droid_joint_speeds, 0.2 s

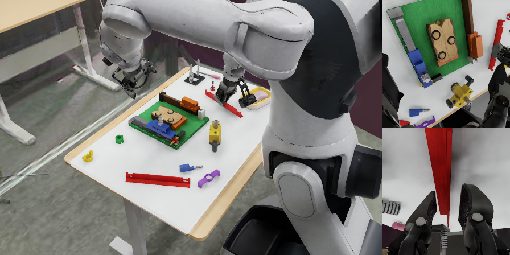R joints 7 -64 -62 -98 -96 -29 23, 350 -227 22, 25 -7 -97, 28 96 1, 27. L joints -19 -70 50 -74 -63 -2 -26, 513 65 206, 18 -49 -85, -24 -86 44, 108. Camera -219 846 883, 43 -64 -64, -83 -56 0

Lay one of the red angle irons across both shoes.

[-0.05, -0.02, 0.01, 0.04, 0.01, 0.01, 0.03, 1.00, 0.00, 0.00, 0.00, 0.00, 0.00, 0.00, 0.00, 0.09]
